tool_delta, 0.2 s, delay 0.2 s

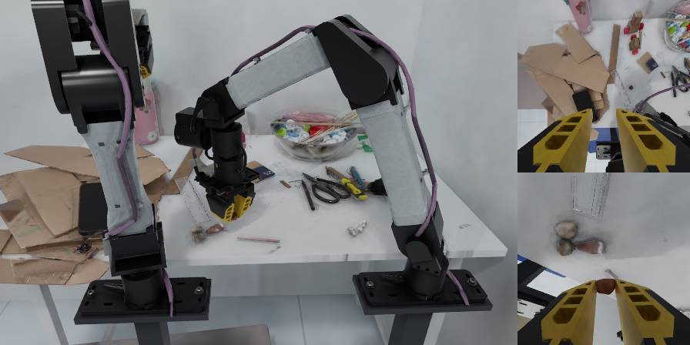R -54 454 652, 2 100 -2, 75 0 66, 22. L -242 193 749, -2 88 48, 100 1 2, 30. Camera 509, 0 48 88, 100 0 0

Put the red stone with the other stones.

R508460533502503500489 L500500500500500500499
